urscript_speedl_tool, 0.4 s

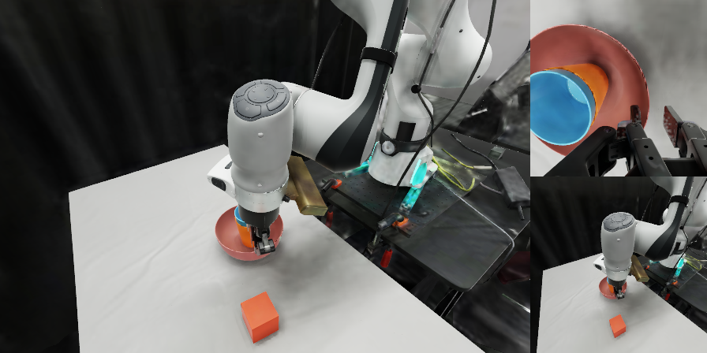R -26 430 376, -6 98 20, 27 20 -94, 28. Camera 528, -2 56 83, 100 3 0

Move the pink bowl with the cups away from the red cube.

speedl(in_tool([0.001, 0.001, 0.007, 0.00, 0.00, 0.00]), a=5)
rq_move(172)
